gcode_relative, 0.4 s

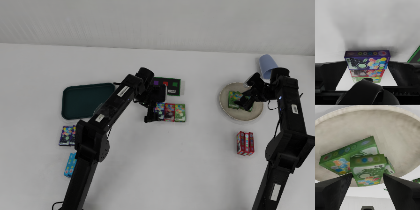R 531 -338 32, 31 49 -82, -75 66 11, 61. L 460 18 17, 0 -50 -87, 100 -1 0, 81. Camera 18 18 883, 48 1 -88, 4 -100 1

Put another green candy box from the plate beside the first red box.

T1 G91 G1 X-0.6 Y-0.1 Z0.8 A0.0 B0.0 C0.0 S42.7
T2 G91 G1 X0.0 Y-1.0 Z-0.2 A-0.4 B-0.3 C0.1 S88.2
